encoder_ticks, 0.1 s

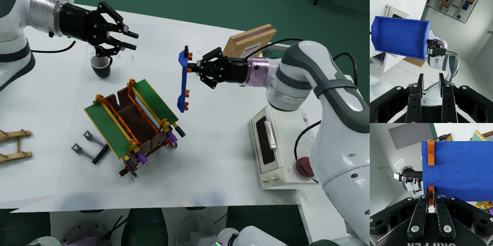R joints -40 -7 41 -114 87 98 1, 547 -102 437, 9 98 -16, -32 -13 -94, 10. L joints -15 8 7 -94 -83 89 -13, 566 71 491, -11 -98 -14, 40 -17 90, 28. Camera 150 11 868, 43 -18 -89, -2 -98 19
1592,1972,2511,752,3042,3165,2054,10,1881,2134,2124,981,1100,3060,1896,28

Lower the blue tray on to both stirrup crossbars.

1594,1949,2500,740,3108,3128,2109,0,1861,2152,2100,954,1031,3104,1944,28
